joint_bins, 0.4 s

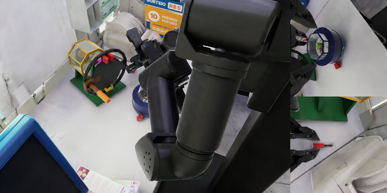R joints -14 -25 57 -93 -76 -2 -74, 399 -149 29, 49 -28 -83, -50 -87 0, 26. L joints -3 32 -51 -129 -112 -59 -61, 229 2 102, 43 -26 -87, 53 85 0, 103. Camera -21 596 847, 27 -58 -77, -90 -43 0

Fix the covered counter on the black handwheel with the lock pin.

129 131 124 134 130 129 133 13 128 128 128 128 128 128 128 255
